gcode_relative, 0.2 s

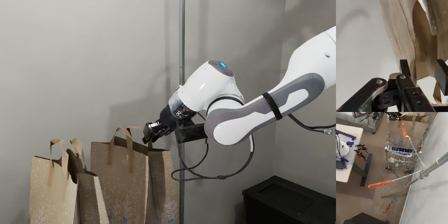R 592 189 378, 74 8 -67, -3 100 9, 32. Camera 59 635 580, 70 -70 -16, -71 -71 0

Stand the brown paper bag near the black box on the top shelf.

G91 G1 X-17.1 Y-1.5 Z20.3 A0.0 B0.0 C-0.2 S73.5
